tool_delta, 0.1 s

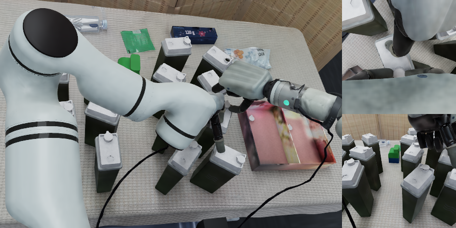R 310 647 441, -11 98 -19, -76 4 65, 17, tips -12 99 115, -29 114 143, -31 81 89, -41 86 70, -56 84 59. L 278 633 349, 58 72 -38, 19 34 92, 93, tips -11 71 140, -1 152 148, 13 80 96, 28 85 79, 41 88 64. Camera 853, 21 83 51, 97 -25 0

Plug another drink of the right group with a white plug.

R500500499501499500520t499497505i500504502l500500500 L504499501500501499501i500501500l500500500
